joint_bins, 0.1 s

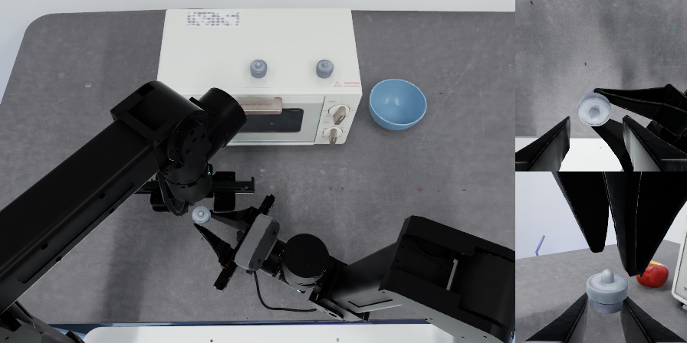R joints 62 113 33 80 2 -2, 232 107 135, 51 86 -1, 86 -51 1, 25. L joints -40 97 92 -85 -2 -39, 236 112 181, 0 0 -100, -2 -100 0, 42. Camera 5 23 779, 44 0 -90, -2 -100 -1

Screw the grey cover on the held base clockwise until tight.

128 128 128 128 128 128 0 128 127 122 133 128 128 117
